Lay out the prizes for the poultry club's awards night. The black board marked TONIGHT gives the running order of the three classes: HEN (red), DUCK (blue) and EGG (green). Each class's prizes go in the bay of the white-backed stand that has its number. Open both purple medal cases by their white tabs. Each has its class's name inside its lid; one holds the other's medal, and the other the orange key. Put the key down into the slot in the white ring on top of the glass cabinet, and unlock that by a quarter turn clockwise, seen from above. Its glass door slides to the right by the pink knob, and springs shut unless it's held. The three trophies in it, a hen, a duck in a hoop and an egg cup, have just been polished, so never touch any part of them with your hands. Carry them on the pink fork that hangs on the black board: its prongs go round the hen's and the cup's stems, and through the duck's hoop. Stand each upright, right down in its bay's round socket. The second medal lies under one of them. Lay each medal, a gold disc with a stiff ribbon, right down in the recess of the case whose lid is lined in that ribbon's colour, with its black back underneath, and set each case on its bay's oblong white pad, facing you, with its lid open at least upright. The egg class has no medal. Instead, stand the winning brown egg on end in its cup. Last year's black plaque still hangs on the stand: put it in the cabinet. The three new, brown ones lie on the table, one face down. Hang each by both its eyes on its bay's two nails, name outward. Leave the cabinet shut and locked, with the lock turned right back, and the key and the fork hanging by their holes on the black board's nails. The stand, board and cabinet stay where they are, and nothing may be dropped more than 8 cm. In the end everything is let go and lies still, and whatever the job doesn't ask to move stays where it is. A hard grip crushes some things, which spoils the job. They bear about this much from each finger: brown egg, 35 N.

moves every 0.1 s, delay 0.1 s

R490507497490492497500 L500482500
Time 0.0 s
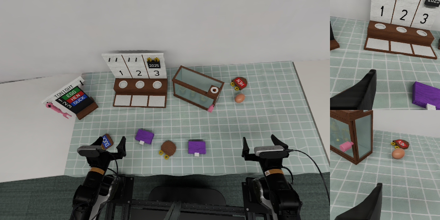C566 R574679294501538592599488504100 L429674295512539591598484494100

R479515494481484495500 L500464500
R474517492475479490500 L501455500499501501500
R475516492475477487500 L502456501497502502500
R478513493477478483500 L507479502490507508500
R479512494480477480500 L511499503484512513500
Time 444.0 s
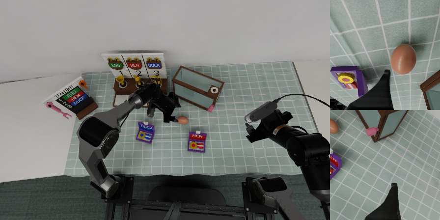C566 R566656304492580559584474547065 L495697329544590494519497598068

R500495502 L499504495497501501500
R500495502 L499504496497501501500
R500496502 L499504496497501501500
R500496502 L499504496497501501500
R500495502 L499504495497501501500
R500495502503501500500 L499504496497501501500
R500495503503501500500 L499503496
R500495503503501500500 L499503496
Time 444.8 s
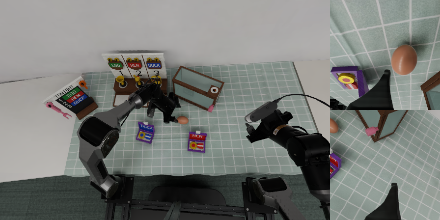C566 R566656304492580559584474547065 L495697329543590494519498598068

R500495503503500500500 L499502497
R501495503503500500500 L499502497
R501495503503500499500 L499502497
R501495502503500499500 L504512495497502500500
R501495502503500500500 L508520494497502499500
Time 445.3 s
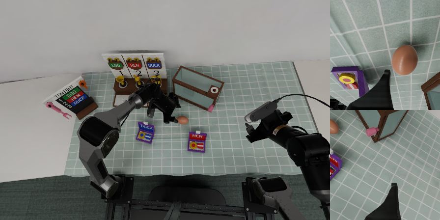C566 R566656304492580559585474547065 L495698329543590493519498598068

R501495503503500500500 L510523494498503498500
R500495502503500500500 L509518495
R500495502 L507516497
R500495502503500500500 L506514497
R500495502503500500500 L505514497499501500500
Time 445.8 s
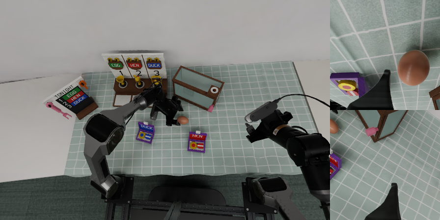C566 R566656304492580559585474547065 L498704327545589490522500598068

R500495502 L505513497
R500495502503500500500 L504511497
R500495502 L504510498
R500495502503500500500 L504510498
R500496502 L504510498
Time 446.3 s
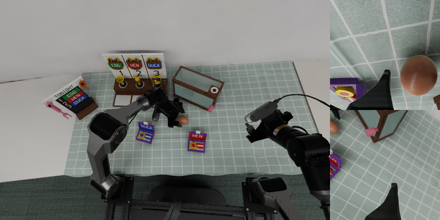C566 R566656304492580560585474547065 L500708326544589489523501597068

R500497502 L503508498
R500498501 L501505498
R500498501 L500504498
R500498501 L500503498
R500498501 L500503498
R500498501 L500503498
R500498501 L500503498
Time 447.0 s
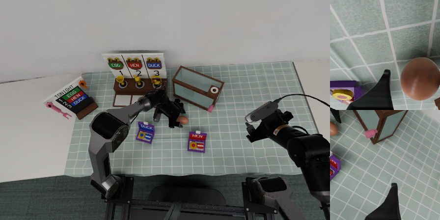C566 R566656304492579561585474546065 L501709326545589489523501597068

L500503498
L500503498
L500502498
hold
hold
hold
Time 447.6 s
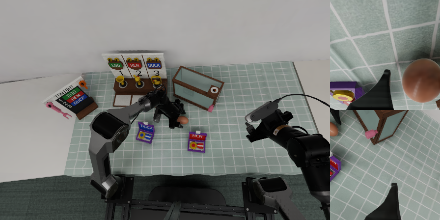C566 R566656304492579561585474546065 L501710326544589489523501597068

hold
L500501500500500499495
L500501500500500499495
L500500500500500500492
L499500501500500500492
L499500501500500500492
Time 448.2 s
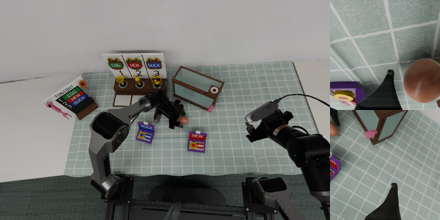C566 R566655304492579561585473546065 L501710325545589489523501597059

L499500501500500500492
L499500501500500500492
L499500502500500500492
L499500502500500500492
L499500502500500500492
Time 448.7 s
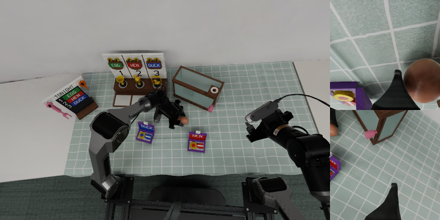C566 R566655304492579561585473546065 L501710325545589489523501597044

L499499502500500500492
L499499502500500500492
L499499502500500500495
L499499502500500500506
L499499502
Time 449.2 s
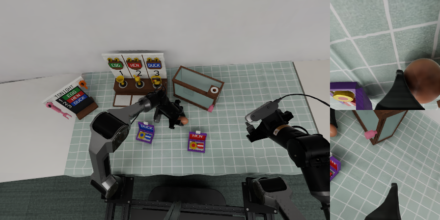C566 R566655304492579561585473546065 L501710325545589489523501597041

L499499502
hold
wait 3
L500490500
L500480500
L490474509506501501500
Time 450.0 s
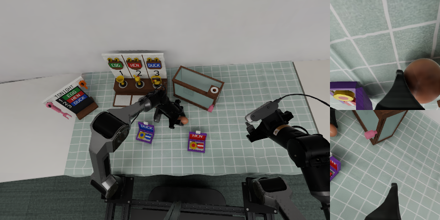C566 R566655304492579561585473546065 L501710325545589488524502597041

L479470519513502502500
L461477534522505505500
L447485545529508508500
L439490548533511512500
L436489548535512513500
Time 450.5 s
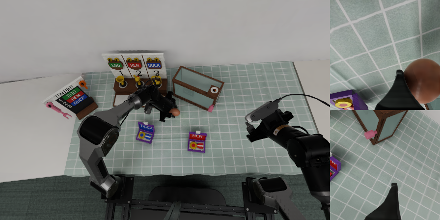C566 R566655304492579561585473546065 L488701336539592505531482593041

L436485544534513515500
L437481541534514517500
L439477536533515519500
L439474533532516520500
L442471528531517522500
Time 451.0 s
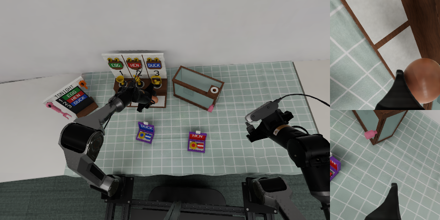C566 R566655304492579561585473546065 L462696352524589539554454571041

L444469525530517523500
L445465521530518526500
L445462520531519529500
L450462520530520531500
L455464521529520531500
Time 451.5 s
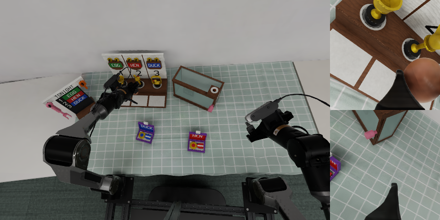C566 R566655304492579561585473546065 L439686361510574566583457536041

L463467523527520531500
L468470525526520532500
L476476527523518528500
L482484528520516524500
L492497528513511515500
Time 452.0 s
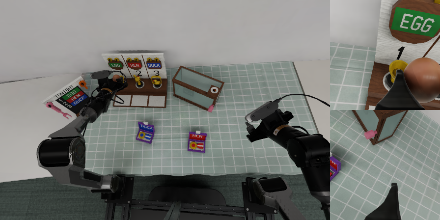C566 R566655304492579561585473546065 L424677370504552585599489502041

L499502530509507508500
L502500522506503503500
L503495513505501501500
L503492507505501499500
L504490506505501499500
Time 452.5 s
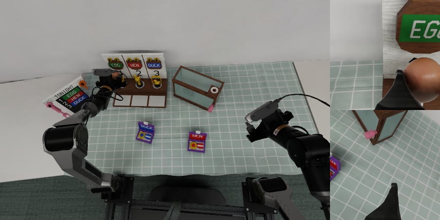C566 R566655304492579561585473546065 L421680378505548588600500494041

L505491506505501499500
L504491506504501499500
L505491505504501499500
L505491505504501499500
L505491504504501499500
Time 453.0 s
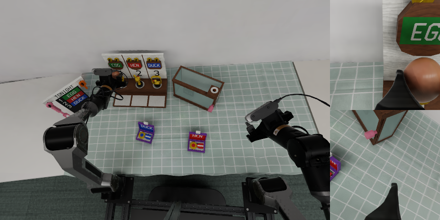C566 R566655304492579561585473546065 L421680378505548588600500494041

L505491504504501499500
L505492504504501499500
L505491504504501499500
L505491504504501499500
L505491504504501499500
L505491504504501499500
L505491504504501499500
L504492503504501499500
L503494502
L501496501
L501498500
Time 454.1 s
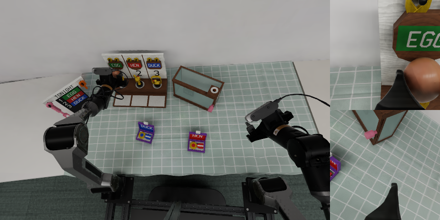C566 R566655304492579561585473546065 L422679379506545589600500493041

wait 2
L501501500503500499500
L501504500505499500500
L502507500506499500500
L502511498506499500500
L501509498504500500500
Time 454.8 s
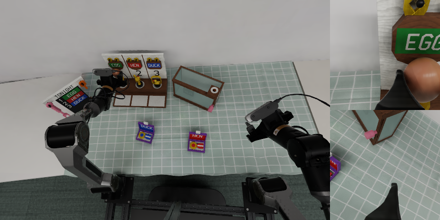C566 R566655304492579561585473546065 L423679380505539592600500494041

L501506498
L500503498
L500503497
L500504497
L500504497
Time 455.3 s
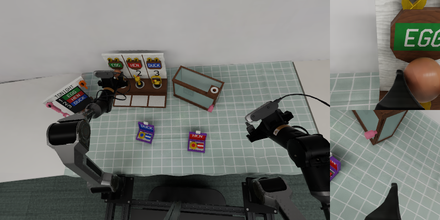C566 R566655304492579561585473546065 L423680380506536593600500494041

L500504497
L500504497
L499503498
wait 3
L499503500
L499505500
L500507500
L499508500
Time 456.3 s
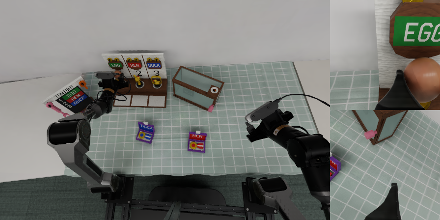C566 R566655304492579561585473546065 L423681380506536593600500494041

L499507500
L499507500
L499505500
L498503500
hold
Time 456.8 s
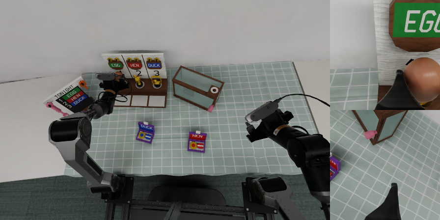C566 R566655304492579561585473546065 L423684380506537593600500493041

hold
hold
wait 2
L500501500499499500517
L500500500499499500517
L499500500500499500510
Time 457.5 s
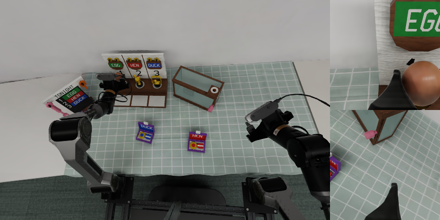C566 R566655304492579561585473546065 L423684380506536593600500494052

hold
hold
hold
L502501499
L502501499
L502501499
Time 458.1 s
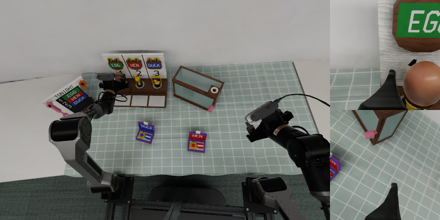C566 R566655304492579561585473546065 L423684380505536593600500495057

L502501500
L502501500
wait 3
L501493484
L500486468
L507480453497502499505
L513477447495503499505
L526489441489505498512
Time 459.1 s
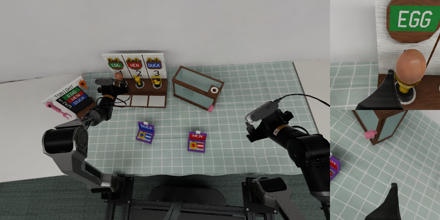C566 R566655304492579561585473546065 L424680369506538592600500494061

L538503437484507497510
L542515433481508497515
L538520429480507498511
L532524425478507500516
L528527421477507500511
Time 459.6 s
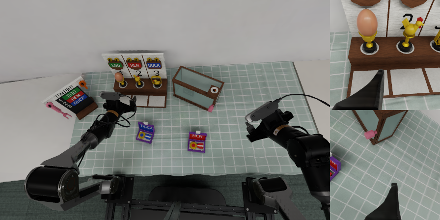C566 R566655304492579561585473546065 L439680342516556581599495483085

L524531424474506502511
L523533428472507504506
L522531433468507509500
L522528434466507513500
L514526454473505513500
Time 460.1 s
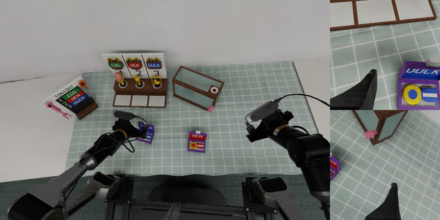C566 R566655304492579561585473546065 L450692312520583552596493474098

L508526473482502511500
L502518489491501507500
L500508497497500504500
L499502501
L498501501
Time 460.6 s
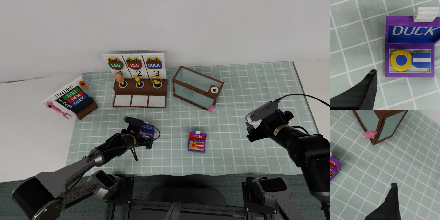C566 R566655304492579561585473546065 L454700303513593534596498471098

L498500501
hold
hold
hold
hold
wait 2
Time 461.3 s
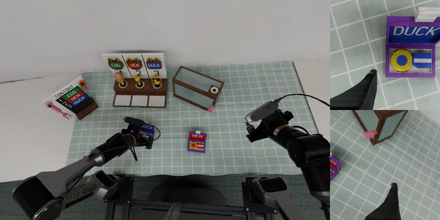C566 R566655304492579561585473546065 L453700303512593534596499471098

hold
hold
hold
L502510503499500500500
L503518506498500501500
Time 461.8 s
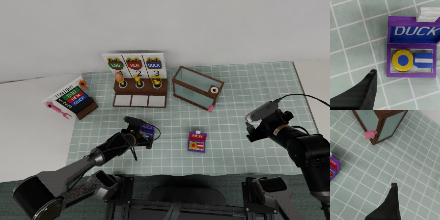C566 R566655304492579561585473546065 L453700303511594534596499471098

L504521508
L503516508
L503513507
L501512505500499500500
L501512503
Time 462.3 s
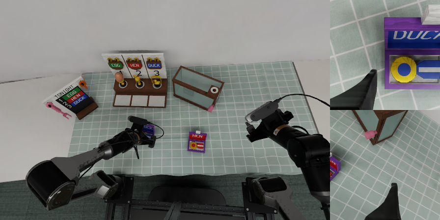C566 R566655304492579561585473546065 L455707305510594532595500470098

L500511503
L500508502
L500508502
L500509502
L500509501
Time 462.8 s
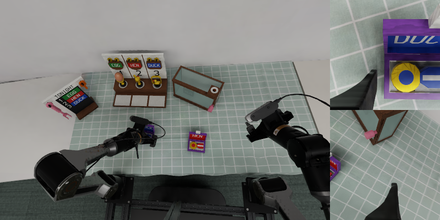C566 R566655304492579561585473546065 L455710307509594532596501471098

L499506500
L499504498
L498503497
L498503497
L498502497
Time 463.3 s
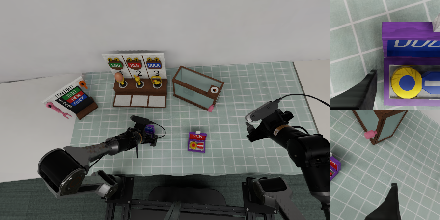C566 R566655304492579561585473546065 L456711308509594532596501471098

L498502497
L498502497
L498502497
L498502497
L498502497
L499502498
hold
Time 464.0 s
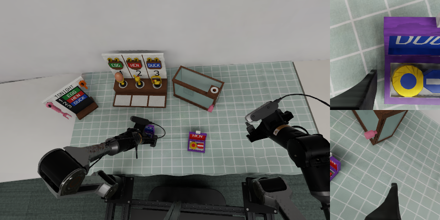C566 R566655304492579561585473546065 L455712307509594532596501471098

hold
hold
hold
L499500500500500500460
L499500500500500500460
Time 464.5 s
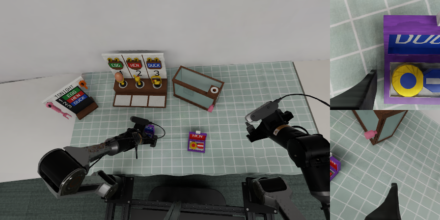C566 R566655304492579561585473546065 L455712307509594532596500471091

L500500500500500500460
L500500500500500500460
L500500500500500500460
L500500500500500500460
hold
